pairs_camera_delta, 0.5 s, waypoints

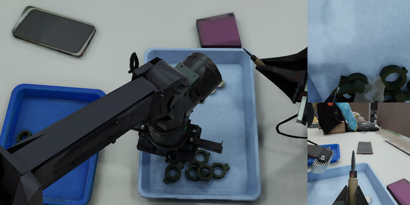R 180 -59 856, -95 -26 18, 32 -83 46, 10. L 33 86 893, 7 44 90, 96 22 -18, 26. Camera 860, -3 -46 -89

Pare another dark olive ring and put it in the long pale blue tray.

R: position x=+0 y=+0 z=+0 rotation rx=+0.0 ry=+0.1 rz=+0.0 grip=-10 | L: position x=+0 y=-2 z=-2 rotation rx=+0.4 ry=-0.4 rz=+0.1 grip=+11
